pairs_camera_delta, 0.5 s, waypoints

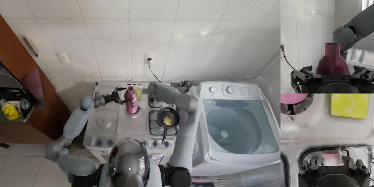R 97 51 1377, -2 29 96, 1 -96 29, 58. L -82 0 1130, 92 -24 30, 37 77 -51, 102. Camera 1190, 2 -56 -83

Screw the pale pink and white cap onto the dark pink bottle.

R: position x=+0 y=+0 z=+0 rotation rx=+0.0 ry=-0.1 rz=-0.1 grip=-1 | L: position x=+13 y=-4 z=+6 rotation rx=+0.0 ry=+0.0 rz=+0.0
